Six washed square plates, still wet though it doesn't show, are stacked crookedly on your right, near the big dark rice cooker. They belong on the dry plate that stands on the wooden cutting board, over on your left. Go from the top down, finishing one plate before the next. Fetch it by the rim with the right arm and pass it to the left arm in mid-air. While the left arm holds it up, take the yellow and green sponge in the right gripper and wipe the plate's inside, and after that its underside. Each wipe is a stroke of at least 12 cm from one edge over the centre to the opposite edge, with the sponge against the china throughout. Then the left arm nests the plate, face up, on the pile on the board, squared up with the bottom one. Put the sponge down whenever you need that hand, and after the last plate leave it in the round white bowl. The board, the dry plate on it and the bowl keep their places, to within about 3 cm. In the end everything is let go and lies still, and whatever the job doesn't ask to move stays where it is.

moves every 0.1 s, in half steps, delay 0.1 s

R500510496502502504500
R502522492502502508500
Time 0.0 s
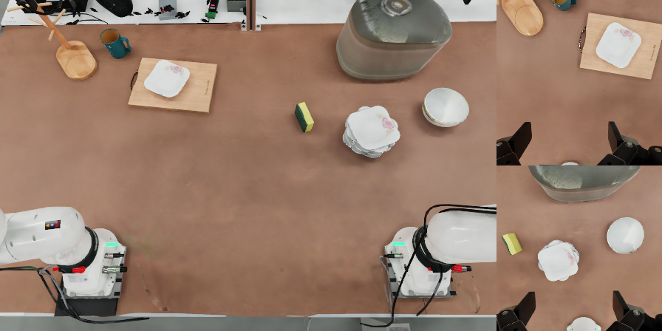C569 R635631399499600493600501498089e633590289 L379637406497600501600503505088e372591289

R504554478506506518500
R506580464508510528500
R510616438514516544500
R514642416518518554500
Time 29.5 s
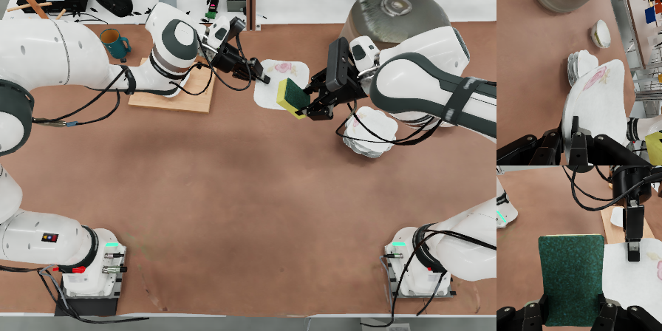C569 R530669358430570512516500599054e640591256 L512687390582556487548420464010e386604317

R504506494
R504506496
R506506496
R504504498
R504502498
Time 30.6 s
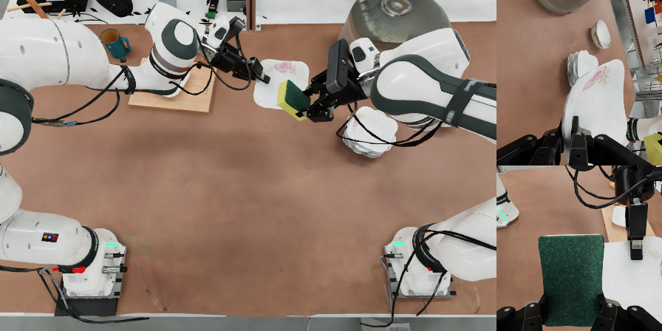C569 R530670357430571511516500599054e639591257 L512687390582555487548420464010e386604317

R420550552
R412558558
R422558554
R434552546
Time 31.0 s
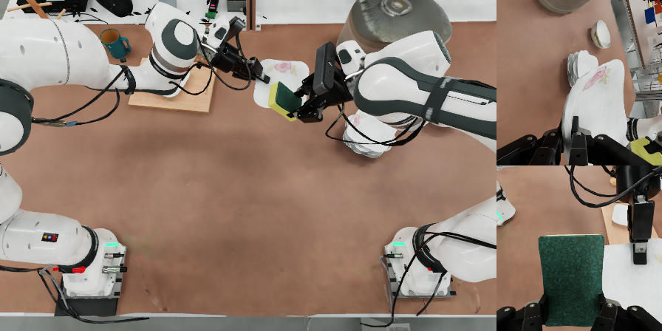C569 R523676360432572511516500599054e635590264 L512687390582555487548420464010e386604317

R450546538
R460542532
R468530526
R472522522
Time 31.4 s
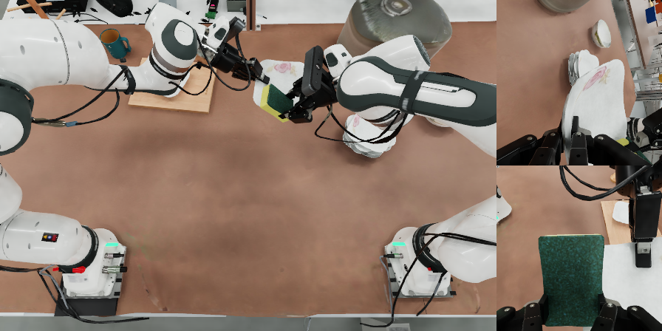C569 R520681362431572510516501599054e631589269 L511688390582556487549420464010e386604317

R476520530 L502494500
R480518538 L504494500
R486518554 L504494500498498498490
R490518570 L502494500
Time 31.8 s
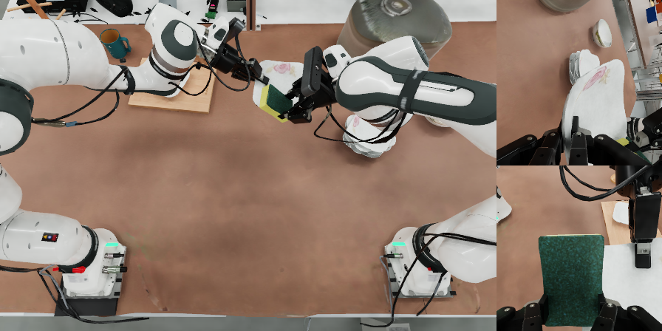C569 R520681363431572511516501599054e631589271 L511688390582556486549420464010e386604317

R498520586 L502494502490492500490
R504520596 L502494502482488500490
R508528610 L502494502472480502490
R513540620 L502494502464476504490
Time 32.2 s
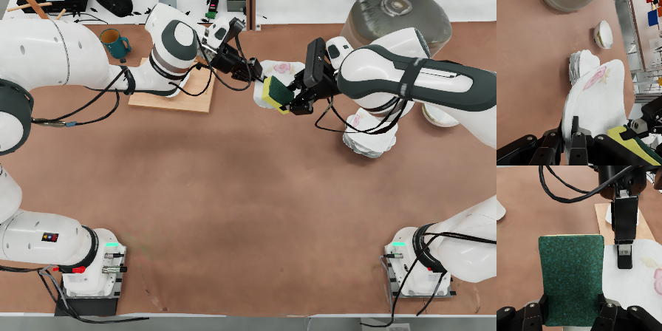C569 R522679371430570512517500599054e629589274 L511688390582556487551419472010e386604317

R511544630 L502494500458472504490
R511548638 L504492496456472504490
R503548640500496496490 L508490492456474504490
R491534638500494496490 L506492496458474504490
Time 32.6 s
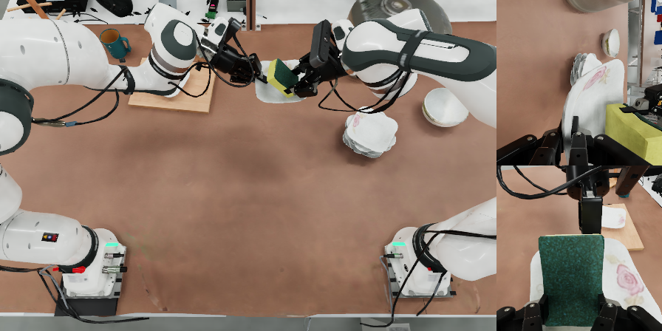C569 R526680384430570513518500598054e626590281 L511688390582556487556417494010e386604317

R481526626 L504494498466478504490
R480528614 L504494498472482502490
R480528598 L502494498482488500490
R484528588 L502496498488494500490
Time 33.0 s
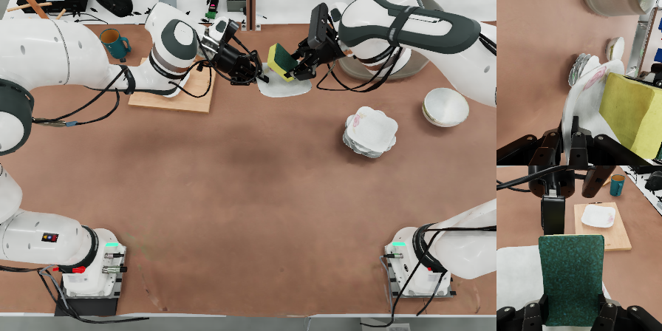C569 R525681400430571512517500598054e621592292 L511688390582556487558420516010e386604317

R486524580 L502496498494496498490
R490524574 L502494498
R494506570 L504494498
R496488566 L502494498
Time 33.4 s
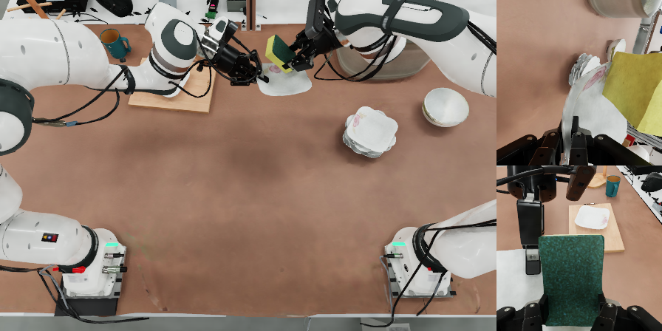C569 R525681407430571512517500599054e619594297 L511688390582556487557420518010e386604317

R502482550 L502496498
R506482534 L500496500
R522472512 L498498500492496498490
R538458492 L496498500484494498490
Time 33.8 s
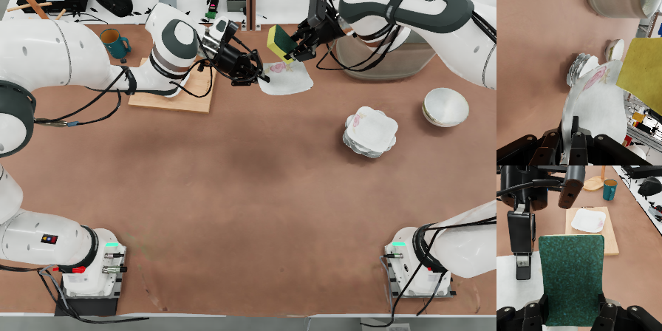C569 R526676410430571512516499599054e620594298 L512687390583555487556420520010e387604316

R560428470 L496502500460482494490
R578404452 L498502500438470492490
R580404434 L500504502410458488490
R574416424 L498510502392452486490
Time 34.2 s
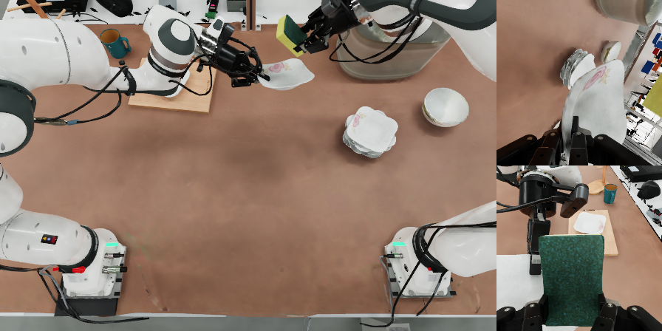C569 R535662406430570511515500599054e625591290 L512684389587547485548427548010e386604317

R540454412 L496516504376452485490
R510488408 L496520504370456485490
R472528402 L496520504364462485490
R444554398 L498516502360468483490
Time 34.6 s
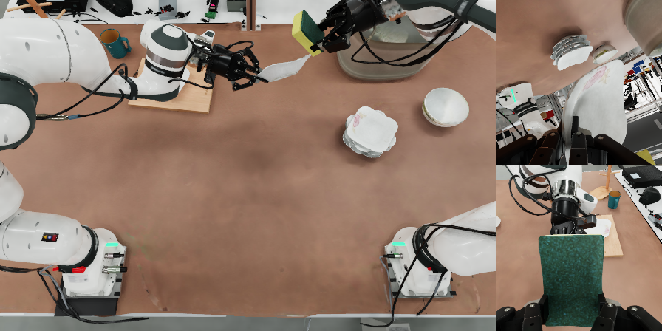C569 R539653392429570510515501599054e631589276 L512684390594529483525472592010e384607321

R424566398 L500514500358476483490
R416568398 L502512500358482483490
R416562402 L502510500356490483490
R420558408500506504490 L502508500356494483490
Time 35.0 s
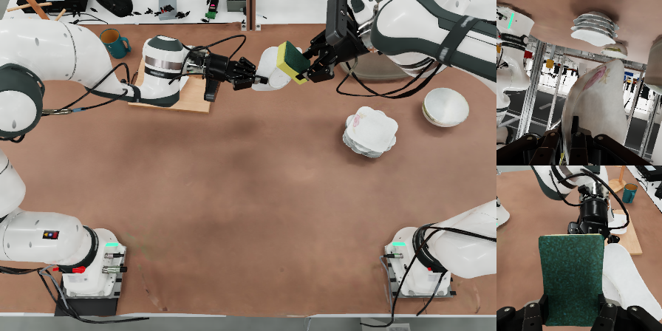C569 R527662375431572509513500599054e632589270 L512685390598508481514541590010e382612328

R434554428500506504490 L502506500356504481490
R444552444500506504490 L502502500356510481490
R460546470500506504490 L504500502356518479490
R470540488500506504490 L504498508356522479490
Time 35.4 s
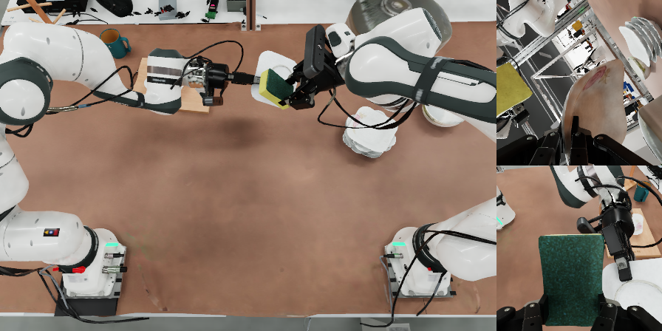C569 R519669364431572510514500599054e632589267 L511685389598490481518586547010e380618334

R478532502500504504490 L504496510370524479490
R480526510 L504496510384524479490
R480520512 L504494510414520482490
R480518514 L502492508436514486490
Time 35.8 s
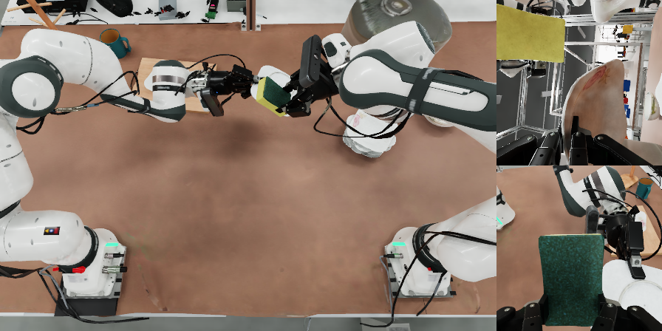C569 R518672362431572510515501599054e632589267 L512686389594470483527594479010e378628342

R480516514 L502490506460508488490
R480516514 L500490504476504492490
R480516514 L500490502486502492490
R480516514 L500490502490502494490
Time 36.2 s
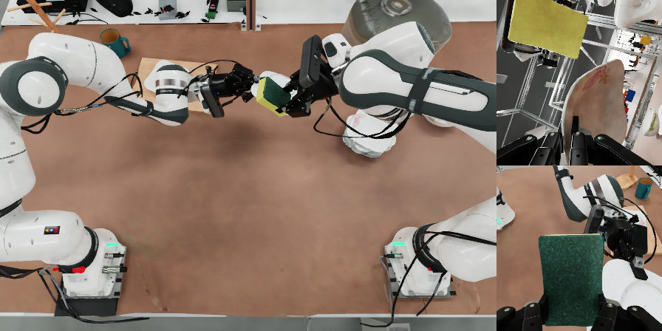C569 R518672362431572510516501599054e631589267 L512686390593466485528590467010e377631344

R482516514 L500490500490502494490
R486512512 L500492500490502494490
R490502510 L500496500492502494490
R492492508
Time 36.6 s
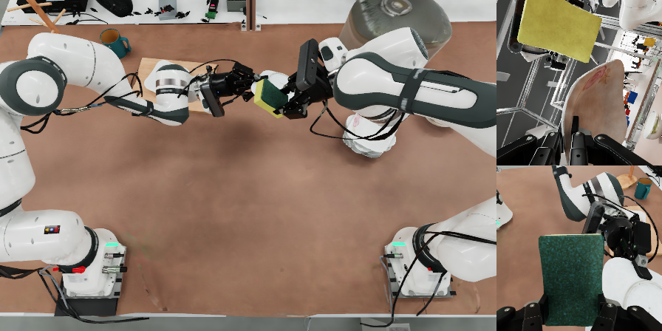C569 R516675363431571511516500599054e630589269 L512684390592463485529589464010e377632344

R494488506 L500506498
R498490504 L500506498
R502496502 L502502496
L502502494504502504490
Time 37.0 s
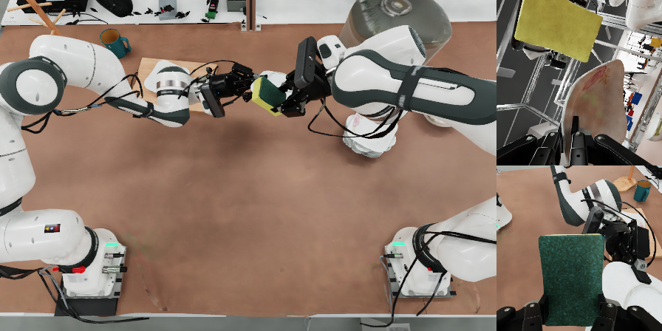C569 R515674364430571511516500599054e629589270 L512685391591461487532587462010e375634346

R504502498 L502502492504502504490
R504502498 L500504494
R502502496 L500504494
R502502496
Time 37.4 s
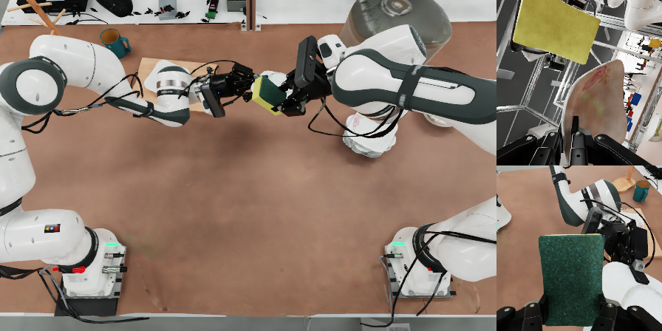C569 R515674364430571511516500599054e629589270 L512685390591462486531587462010e376634346

R502502496
hold
hold
hold
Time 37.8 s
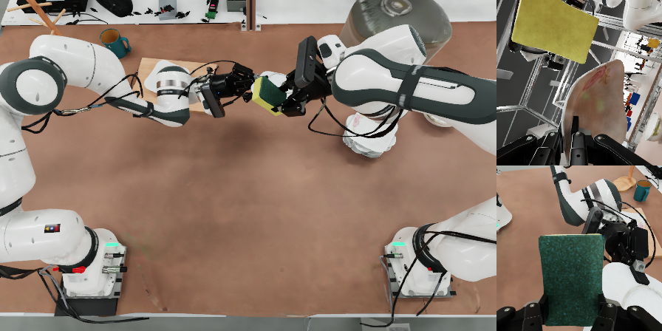C569 R515674364430571511516500599054e629589270 L512685390591462486531587462010e376634346

R504518500 L500496496
R504536502 L500496496
R502554502 L498498496
R500568502 L498500496
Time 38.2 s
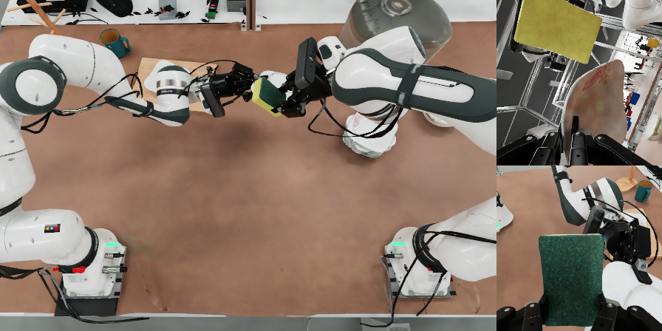C569 R515677364429570510515501599054e629589271 L512684390592462486530588463010e376634345

R500552504 L498502496
R498534502 L498502496
R502520510 L498498496502500498490
R508516520 L498492496506500496490
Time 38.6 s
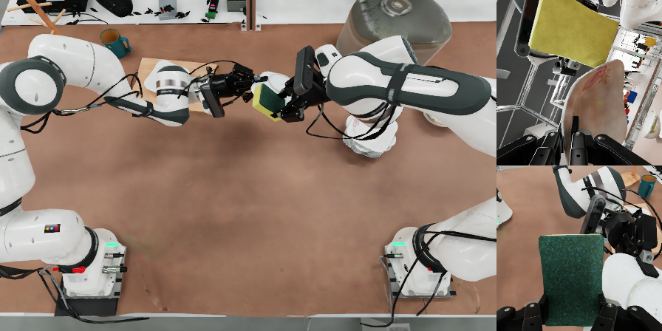C569 R515682364430570509514502599054e627589274 L512686390592464486529588463010e376633345

R520512542 L498490496512496494490
R530508560 L498492496518494494490
R538508578 L498492496524492492490
R540508586 L498492496526492492490
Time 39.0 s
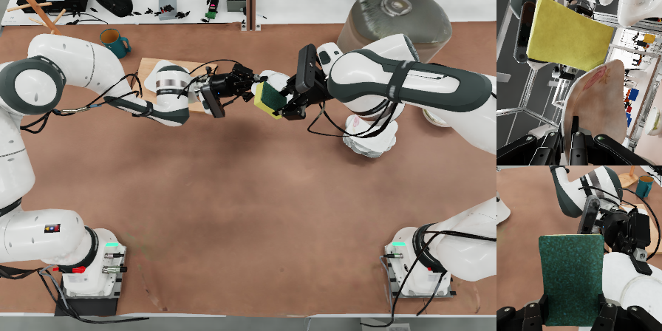C569 R518682368429570510515501599054e627589275 L512686390592464486531590470010e376633345

R536514596 L498492496524492492490
R532520602 L500492496520494492490
R528526608502500494490 L500492494518494494490
R522530608500498494490 L500494496518494494490
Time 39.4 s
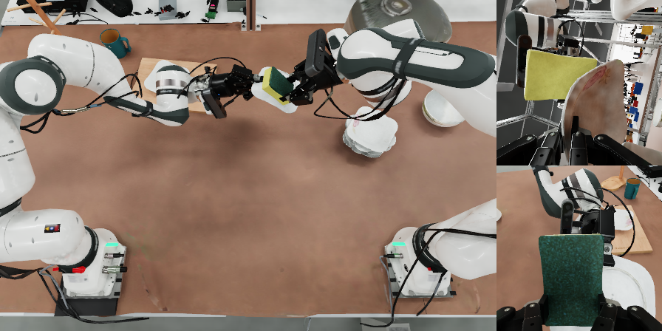C569 R523681381428569512517501599054e625590281 L512685390592464486533592481010e375633345

R520528608500498492490 L500494496516496494490
R518528610500498492490 L500494496514496494490
R516522610500498492490 L500494494520494494490
R514514608500496492490 L500494496526492492490
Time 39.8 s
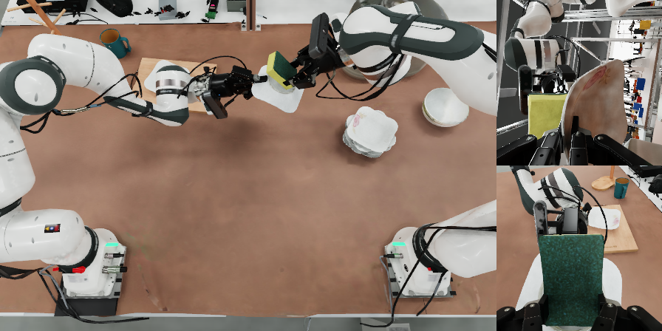C569 R526683395428568512518501598054e622592290 L512685390592464486535593489010e375633345

R506510600500496492490 L502496496532488492490
R500508594500496492490 L502498496538486492490
R492514588500498492490 L502498496536486492490
R490522586500498492490 L502496496534488492490
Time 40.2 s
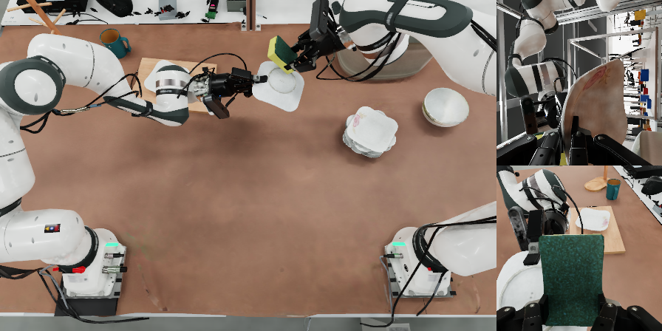C569 R526682408428568511516500599054e619595300 L512685390592464486537593506010e375633345

R490518582498500492490 L502496496530490492490
R494512578498500490490 L502494496528492492490
R500490566498500490490 L504498496520494496490
R506472556496502492490 L504500498512496498490
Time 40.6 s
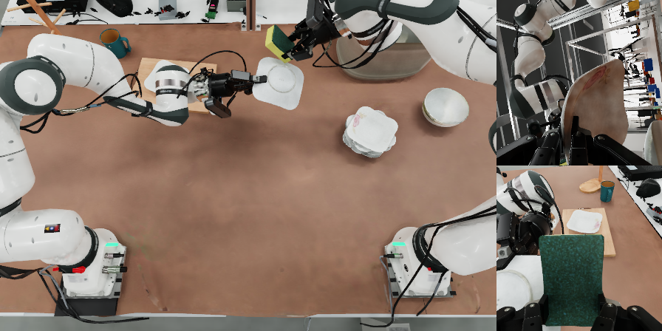C569 R525682419428568511515499599054e616598307 L511684390592463486539590519010e375633345

R522474538496502492490 L498504500514498504490
R538486524496502492490 L492506502520498510490
R576502514496502490490 L474510510538496530490
R610514506496502488490 L458516520554494548490
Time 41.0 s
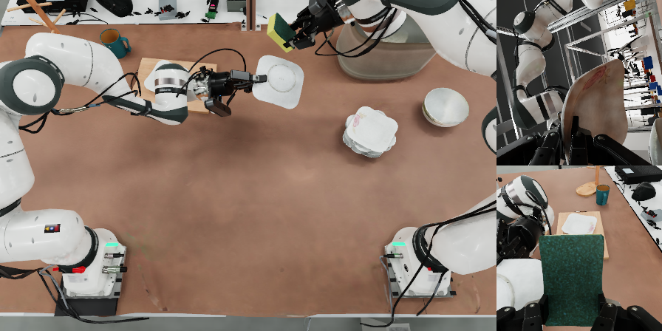C569 R528678424427568511516500599054e617599309 L511684390593467483536589526010e376628342

R632542491496500478490 L436516530576496570490
R642568471496500468490 L418512534590498582490
R620614437492500450490 L406510538600506590490
R592648410490498438490 L404510538602512592490
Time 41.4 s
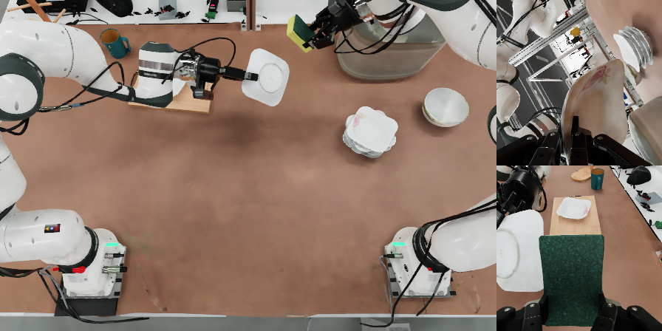C569 R546687425435575510515500599054e619598309 L501687395597512478505578562010e376614331

R568674396488502426490 L402514542604522582490
R552686394490504422490 L400518548602530570490
R544690400492504422490 L388528556604542546490
R544692412494502424490 L376540565608552526490
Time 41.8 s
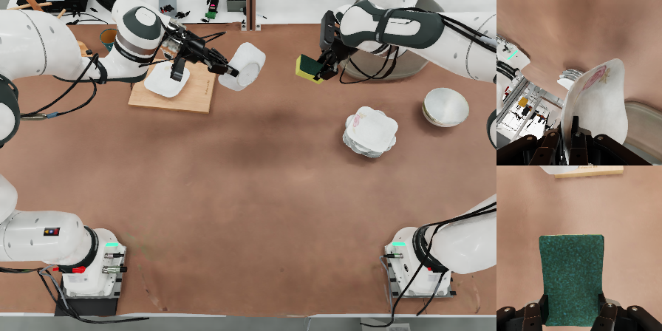C569 R555714409467594502514503599054e616599310 L485688400579560485493533594010e378602316

R542684436496502436490 L362552573608558512490
R532626470502502458490 L394546558578544506490
R530618484504502466490 L390544556578542504490
R526570500506502476490 L424528542558532502490
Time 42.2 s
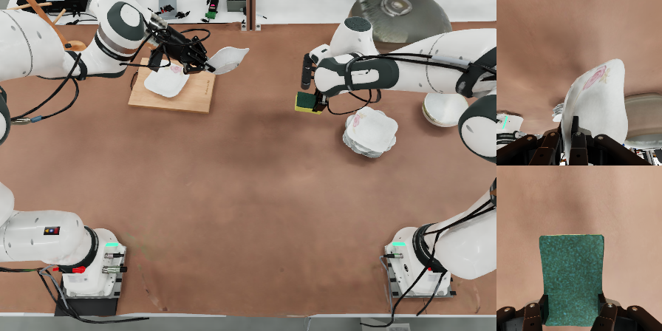C569 R559739399491600497515505599054e609604314 L466695409573568496518487598010e376599312

R520568504506502480490 L404534552572530508490
R510542508508502486490 L428522542556520506490
R506556510508502488490 L410530550568518508490
R504540512510502490490 L430520540556514504490
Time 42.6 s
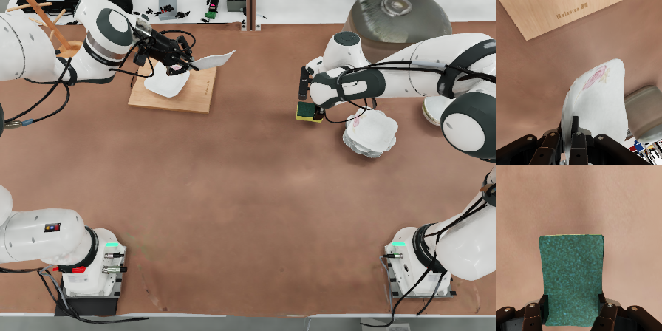C569 R561748397496600496515505599054e606608318 L453701415570571507533459585010e374599311

R504546514510502490490 L402536554570510514490
R504530514510500492490 L424526542554504512490
R502534514508500492490 L412534548560502516490
R502522514508500492490 L428528540550502516490
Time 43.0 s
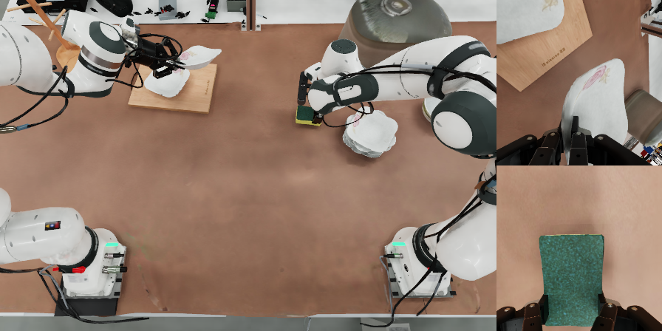C569 R562754398497600496516504599054e604610320 L439708422566571526540438568010e372598310

R500520514508500492490 L398548554552490524490
R498516514508500492490 L390556562550482524490
R498510516508500492490 L404558554538482522490
R498506514508500494490 L412582554526476518490
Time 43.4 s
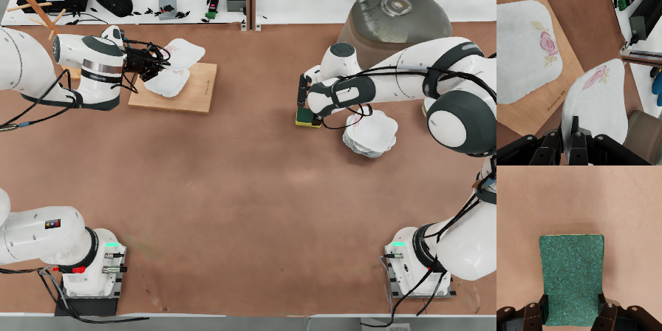C569 R562757397497600496516505599054e604611322 L422714428554569549545427552010e371599311

R498504514508500494490 L420598558518468512490
R498502514508500494490 L444584556512474508490
R498502514508500494535 L462588556506480504490
R498502514508500494535 L474592554502482502490
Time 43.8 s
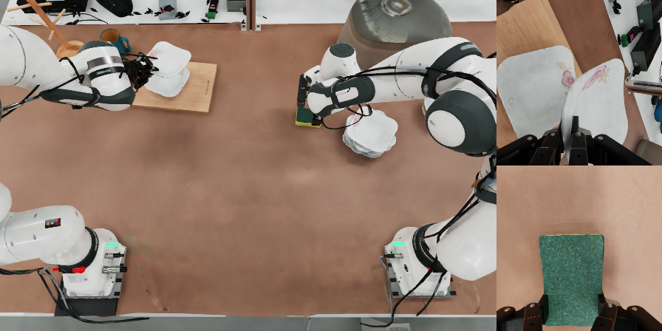C569 R562757398497600497516504599054e603612322 L411725431544567560542426552010e370602317

R498502510506500494535 L490582544500488502490
R500502508504500494527 L504568536500494502490
R500502506504500496515 L512544530
R502500504 L512526528
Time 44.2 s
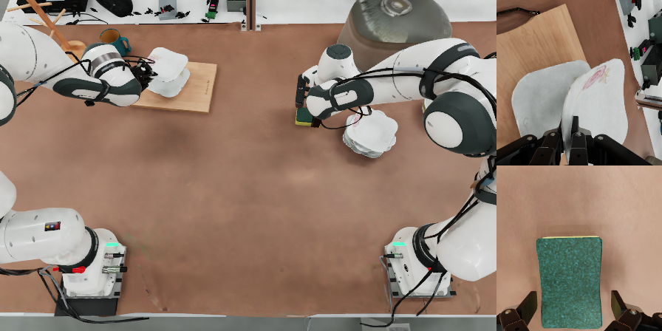C569 R561757399500600499516501599088e602612322 L408735433540568561540427555010e369607324

L510514526
L508510524
L508510522
L508512522
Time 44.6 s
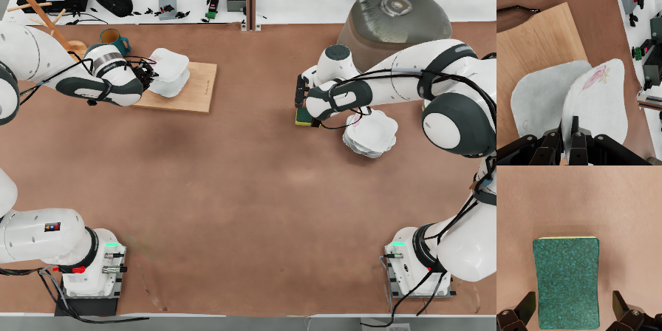C569 R562757400500600500516500599088e602612322 L408735434540568562540427555010e370608325

L508512520
L506512514
L502510508
L500506504
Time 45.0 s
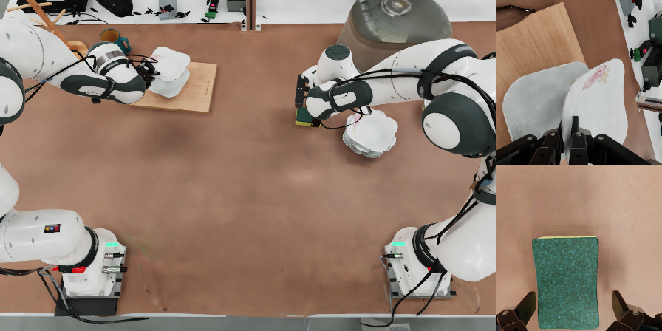C569 R562757400500600500516500599088e602612322 L410736436540567562540426554010e371609327

hold
L498496498
L500494496
L500494496
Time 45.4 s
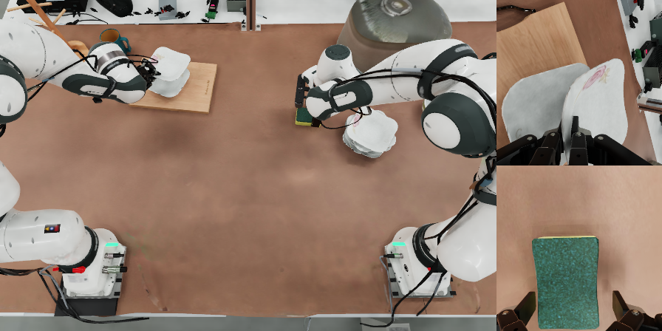C569 R562757400500600500516500599088e602612321 L409737436540567562540426555010e371610328

L500494496
L500494496
L500494496
L500494496
L500494496
R500490498 L498500492
R500482498 L496508490
R502460494502504498500 L494524482
R502438490506506496500 L490540476
R508416472516518486500 L490550476
R516400452526528478500 L492554478
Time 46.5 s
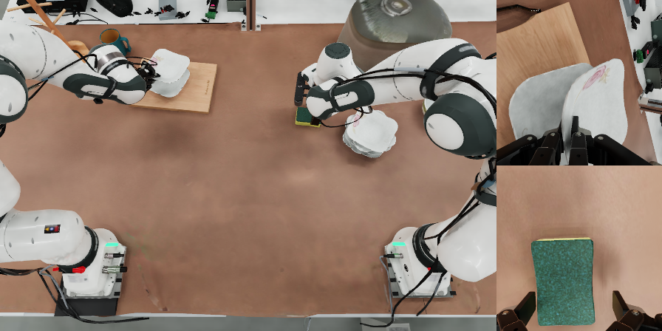C569 R561752401502600504519495598088e602609317 L408740434539567563539426554010e371610328

R520408432534538470500 L498546486
R518426428532534476500 L500534492
R520440422534538474500 L502528496
R526456440528532478500 L502522498
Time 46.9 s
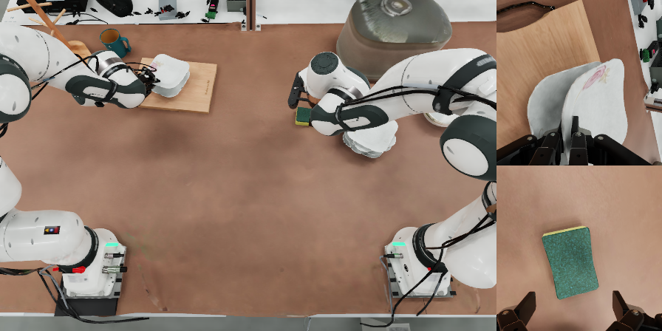C569 R562741393519596522534473590088e601603306 L408743433539567563539426554010e371611329

R530458440536540472460 L502520498
R528464454532536476460 L502520498
R530454440546548466460 L502520498
R532452426556558458460 L504516500500500500514
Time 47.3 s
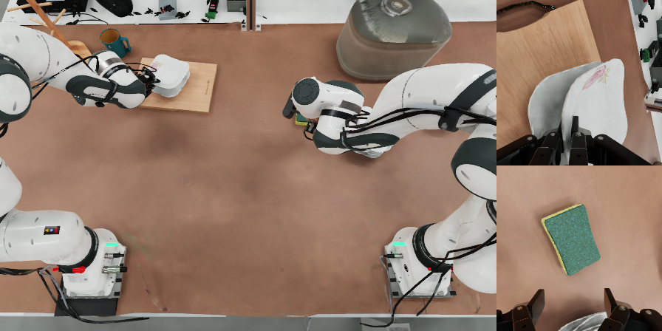C569 R565737385538586533545451575056e599600297 L408743433539567563539426554010e371611329

R532450414568566448464 L506512504500500500508
R526462418570566448473 L500508498500502502508
R522482436568562448484 L494504492
R526512464556550456500 L484496482
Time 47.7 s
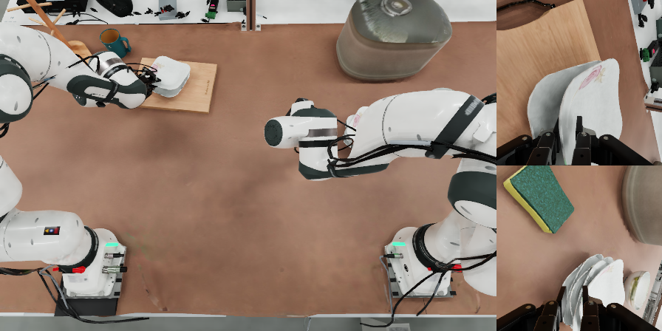C569 R572729370569560541549420535020e591603291 L408744433539567563540426554018e372611329

R532536480544544462500 L476488470
R536548494526532474500 L468478456
R536548502514524484500 L462466446
R528536502504518492500 L458442442
